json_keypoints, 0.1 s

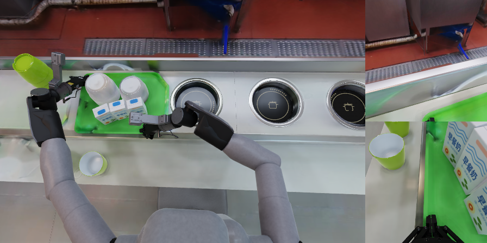R 401 214 128, 0 72 -69, 100 0 1, 0. L 666 493 129, 74 -21 -64, -27 -96 1, 0. Camera 153 0 1007, 31 4 -95, 1 -100 -4
{"right": {"points": [400.2, 127.5, 211.4, 390.8, 214.0, 128.1, 410.8, 214.0, 128.2]}, "left": {"points": [578.0, 518.3, 206.3, 663.7, 483.3, 129.3, 669.2, 502.6, 129.2]}}

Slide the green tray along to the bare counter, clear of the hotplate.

{"right": {"points": [398.2, 137.9, 209.2, 388.3, 225.8, 127.5, 408.3, 225.8, 127.5]}, "left": {"points": [575.9, 530.3, 204.4, 662.3, 499.6, 126.4, 666.9, 519.0, 126.4]}}
